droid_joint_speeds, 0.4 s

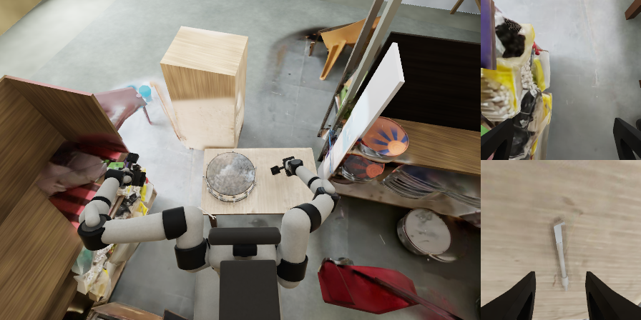R joints -43 36 -61 -64 -32 11 -49, 527 -292 62, 21 -14 -97, 95 25 17, 37. L joints -37 93 -48 -100 70 32 -15, 395 493 238, 44 -3 -90, -19 -98 -6, 76. Camera -158 27 1344, 51 -2 -86, -1 -100 2

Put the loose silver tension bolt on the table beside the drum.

[-0.01, -0.15, -0.01, 0.29, -0.37, -0.07, 0.03, 0.57, -0.01, -0.55, 0.41, 0.90, 0.23, 0.57, 0.50, 0.02]
